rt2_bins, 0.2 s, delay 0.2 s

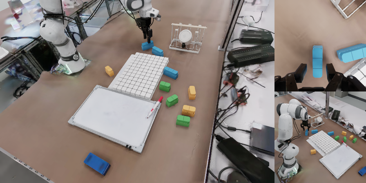R 443 378 75, 0 -1 -100, 74 -67 0, 47. Camera 879 -602 722, -34 56 -76, 91 41 -11

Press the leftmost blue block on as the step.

0 128 128 122 128 128 128 65
